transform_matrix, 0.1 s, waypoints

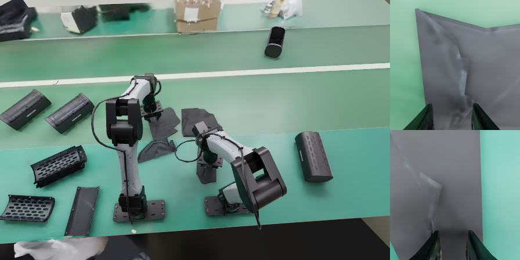R 165 -117 25, -1 -5 -100, -24 -97 5, 24. L 420 140 34, -2 4 -100, 30 -95 -4, 34. Camera -155 -34 854, 52 -3 -85, -6 -100 0
right matrix: 0.971 -0.240 -0.008 0.165 -0.240 -0.970 -0.049 -0.117 0.004 0.050 -0.999 0.025; gripper: 0.024
left matrix: 0.955 0.296 -0.017 0.420 0.297 -0.954 0.037 0.140 -0.005 -0.040 -0.999 0.034; gripper: 0.034

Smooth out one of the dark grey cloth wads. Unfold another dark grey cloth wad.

right matrix: 0.973 -0.230 0.003 0.169 -0.230 -0.973 -0.006 -0.110 0.004 0.005 -1.000 0.023; gripper: 0.021
left matrix: 0.956 0.294 -0.009 0.422 0.294 -0.956 0.005 0.140 -0.007 -0.008 -1.000 0.024; gripper: 0.027
